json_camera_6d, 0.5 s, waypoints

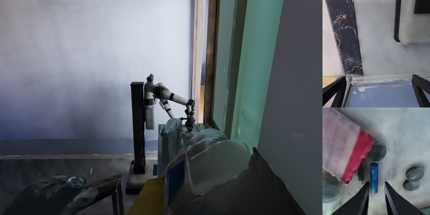R 243 198 1786, 1 94 35, 38 -32 87, 19. L 208 398 2515, -1 94 33, -100 -1 2, 89. Base. Camera 815, 0 -94 -34
{"right": {"position": [0.243, 0.198, 1.786], "rotation": [-0.925, -0.127, 0.358, 0.380, -0.324, 0.867], "gripper": 0.019}, "left": {"position": [0.208, 0.398, 2.515], "rotation": [-0.020, 0.332, -0.943, -1.000, -0.014, 0.016], "gripper": 0.089}, "base": [0.000, 0.000, 0.000]}

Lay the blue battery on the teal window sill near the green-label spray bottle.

{"right": {"position": [0.243, 0.200, 1.787], "rotation": [-0.922, -0.130, 0.364, 0.386, -0.321, 0.865], "gripper": 0.003}, "left": {"position": [0.208, 0.398, 2.515], "rotation": [-0.026, 0.332, -0.943, -1.000, -0.012, 0.023], "gripper": 0.089}, "base": [0.000, 0.000, 0.000]}
